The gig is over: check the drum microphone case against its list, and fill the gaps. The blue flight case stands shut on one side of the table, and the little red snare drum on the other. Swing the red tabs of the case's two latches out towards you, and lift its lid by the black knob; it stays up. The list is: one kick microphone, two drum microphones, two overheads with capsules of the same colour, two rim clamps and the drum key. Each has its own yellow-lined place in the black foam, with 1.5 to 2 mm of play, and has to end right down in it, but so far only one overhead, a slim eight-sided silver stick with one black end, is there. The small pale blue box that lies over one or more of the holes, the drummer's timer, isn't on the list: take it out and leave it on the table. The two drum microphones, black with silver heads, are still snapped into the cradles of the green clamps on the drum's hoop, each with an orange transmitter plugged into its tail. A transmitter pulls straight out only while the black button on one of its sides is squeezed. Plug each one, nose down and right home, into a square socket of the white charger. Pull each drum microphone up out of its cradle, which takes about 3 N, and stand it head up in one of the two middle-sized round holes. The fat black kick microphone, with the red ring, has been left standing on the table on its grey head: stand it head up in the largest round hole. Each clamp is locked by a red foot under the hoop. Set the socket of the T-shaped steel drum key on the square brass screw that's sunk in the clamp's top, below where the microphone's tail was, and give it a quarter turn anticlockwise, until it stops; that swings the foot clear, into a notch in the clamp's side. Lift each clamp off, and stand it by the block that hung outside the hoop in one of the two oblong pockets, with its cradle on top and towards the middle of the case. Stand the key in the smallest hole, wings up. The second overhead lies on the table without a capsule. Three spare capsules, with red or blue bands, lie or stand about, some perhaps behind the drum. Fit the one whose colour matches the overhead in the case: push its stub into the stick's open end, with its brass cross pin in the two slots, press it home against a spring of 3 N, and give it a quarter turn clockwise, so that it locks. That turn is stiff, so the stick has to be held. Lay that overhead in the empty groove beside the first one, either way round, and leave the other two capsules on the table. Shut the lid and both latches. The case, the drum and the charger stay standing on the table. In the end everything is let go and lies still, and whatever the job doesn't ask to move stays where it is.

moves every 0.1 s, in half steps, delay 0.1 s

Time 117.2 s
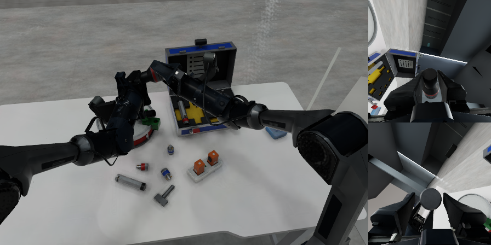C549 R483608389416486553515587548056 L472612388514500599473404504030

R496504499494500501460
R496502499496500501460
R496502499496500501460
R498502499496500501460
hold
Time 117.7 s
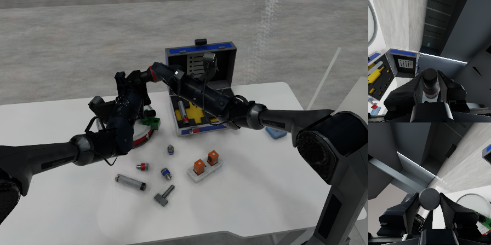C549 R483609389417486553516587547046 L472612388514500599473404504030

hold
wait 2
L502500500502500500520
L502500500502500500520
L500500500500500500516
R504496501
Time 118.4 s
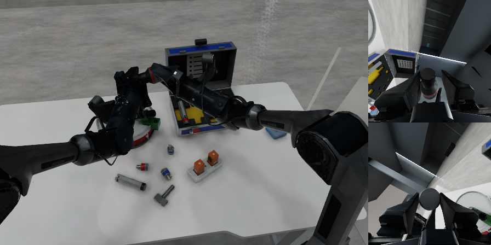C549 R482609389416487554515589544046 L471612388513499599472404503048

R504494501 L502506500
R504494501 L502506500
R504494501 L502506500
R502494500 L502506500
R502496500 L502506500
R502496500 L502504500
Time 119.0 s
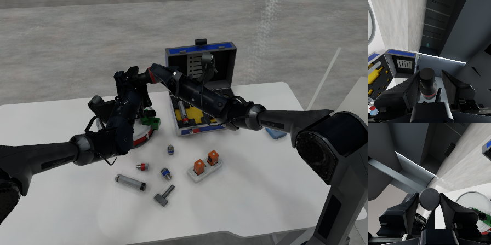C549 R482609389416487553515588545046 L471611388513499599472404503048

R502496500
hold
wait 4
L498500492
L496500485
R502500501501502498490 L495502466
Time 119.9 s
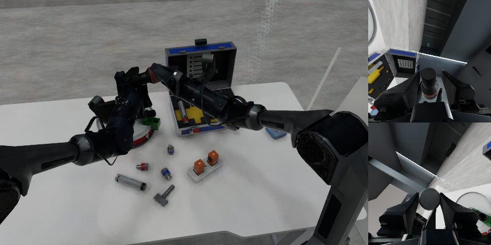C549 R482609389416487553515588545046 L472612388514500599473404504048

R505502505503504495490 L491502451
R514508513507512488490 L483510442499498502500
R521514519509520479490 L474516440499498504500
R527520526511526472490 L461536454494496510500
R528524528511526470490 L452554467489496513500
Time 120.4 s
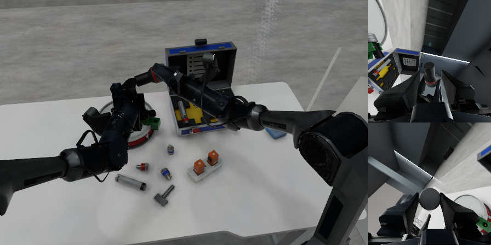C549 R485610391419490558524584549046 L470615378515503599475403507048

R522522523508522473490 L455552477489496513500
R521520519508518473490 L454558481487496516500
R521520519506518474490 L454564483484498519500
R523520519507518471490 L452572483480498520500
R516516513505512480490 L466552488487500514500
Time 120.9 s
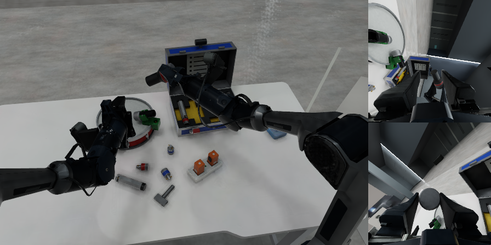C549 R491614396428500570548573549046 L460628373511516598486403517048

R516518513503512479490 L466554488487500514500
R519518516504512476490 L462562487486500516500
R523520519505514472490 L454576483480500520500
R516514514503510481490 L468562488483500515500
R521514517502510477490 L467566486483500515500
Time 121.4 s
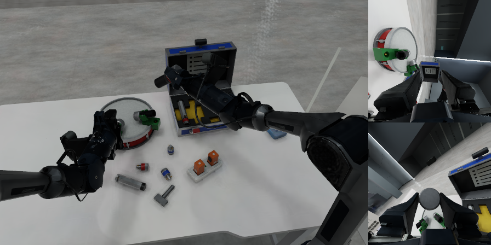C549 R495618399434509575562562547046 L452639371508526596496404526048

R526514520503512472490 L461574485482500517500
R526514522505512470490 L459578484480498518500
R532516529504514466490 L465568484483498515500
R538518534504514460490 L469556485485500512500
R542522537503512454490 L481538488490500509500
